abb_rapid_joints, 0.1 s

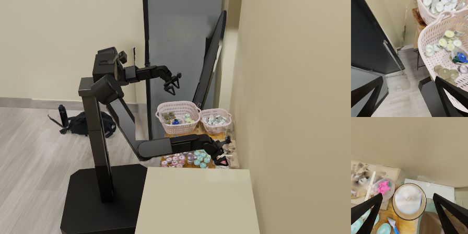R joints -35 37 29 -67 -45 -8 48, 592 -399 116, 67 -2 -75, -4 -100 0, 97. L joints 12 -43 -9 103 48 -9 -71, 438 301 161, 51 -26 -82, -45 -89 0, 99. Camera 133 -1609 1255, 13 82 -56, 99 -16 0
T_ROB_R: MoveAbsJ [-35.4,36.6,28.5,-66.9,-45.0,-8.5,48.0], vmax, fine, tool0;
T_ROB_R: g_MoveTo 96.5;
T_ROB_L: MoveAbsJ [12.0,-42.5,-9.2,103.2,47.7,-9.0,-70.8], vmax, fine, tool0;
T_ROB_L: g_MoveTo 98.9;

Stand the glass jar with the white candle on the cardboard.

T_ROB_R: MoveAbsJ [-35.5,36.8,28.4,-66.3,-44.9,-8.5,47.8], vmax, fine, tool0;
T_ROB_R: g_MoveTo 97.9;
T_ROB_L: g_MoveTo 98.8;
